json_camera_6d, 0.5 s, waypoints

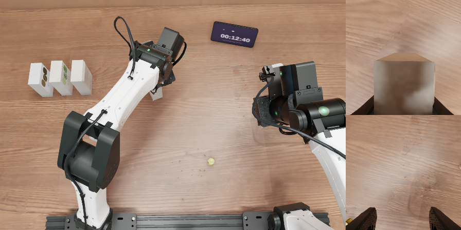R 235 -26 750, -10 -12 99, 97 -23 7, 49. L -61 -106 881, -13 0 99, 92 -36 12, 37. Camera 905, -1 -32 -95
{"right": {"position": [0.235, -0.026, 0.750], "rotation": [-0.221, -0.965, -0.142, 0.970, -0.233, 0.072], "gripper": 0.049}, "left": {"position": [-0.061, -0.106, 0.881], "rotation": [-0.356, -0.933, -0.048, 0.925, -0.360, 0.124], "gripper": 0.037}}

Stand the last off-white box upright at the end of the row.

{"right": {"position": [0.235, -0.026, 0.750], "rotation": [-0.221, -0.965, -0.142, 0.970, -0.233, 0.072], "gripper": 0.049}, "left": {"position": [-0.181, -0.127, 0.882], "rotation": [-0.099, -0.995, -0.027, 0.995, -0.099, 0.019], "gripper": 0.033}}
